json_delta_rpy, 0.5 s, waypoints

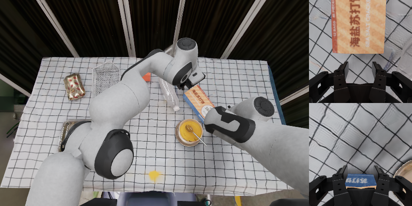R 464 -348 47, 8 5 -99, -57 82 0, 50. L 675 -197 46, 0 -19 -98, -56 81 -16, 46. Camera 246 -22 855, 37 0 -93, 3 -100 1

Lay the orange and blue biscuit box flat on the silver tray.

{"right": {"position": {"x": 18.4, "y": 10.5, "z": -0.3}, "rotation": {"roll": 0.0, "pitch": 0.1, "yaw": 0.0}}, "left": {"position": {"x": -13.2, "y": -11.3, "z": 0.1}, "rotation": {"roll": -0.5, "pitch": -0.5, "yaw": 0.5}}}
